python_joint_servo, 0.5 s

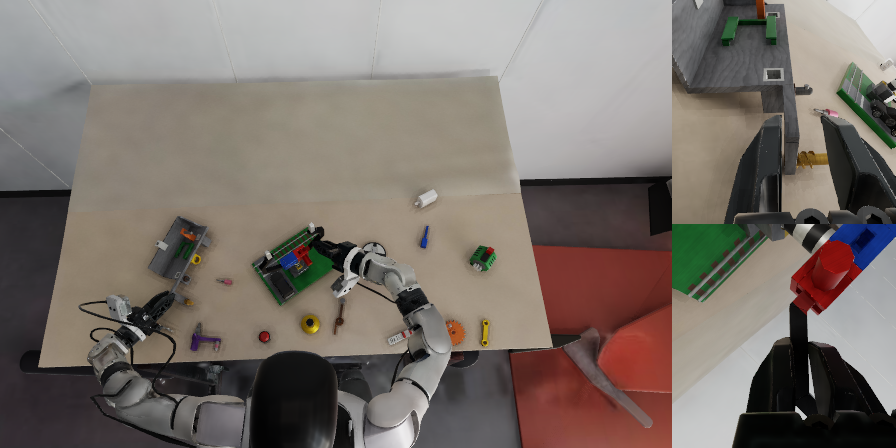R joints -59 -39 44 24 -81 -37 -14, 380 6 107, 47 81 -35, -45 56 70, 10. L joints -14 71 -37 58 -98 3 -76, 257 349 54, 83 -50 -25, -29 -76 58, 22. Camera 26 -43 1092, 38 1 -92, 4 -100 1
right.servo_j([-1.038, -0.687, 0.775, 0.425, -1.413, -0.641, -0.240])
right.gripper.move(0.010)
left.servo_j([-0.245, 1.231, -0.640, 1.015, -1.707, 0.057, -1.333])
left.gripper.move(0.022)

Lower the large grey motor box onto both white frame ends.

right.gripper.move(0.000)
left.servo_j([-0.263, 1.232, -0.636, 1.067, -1.672, 0.097, -1.350])
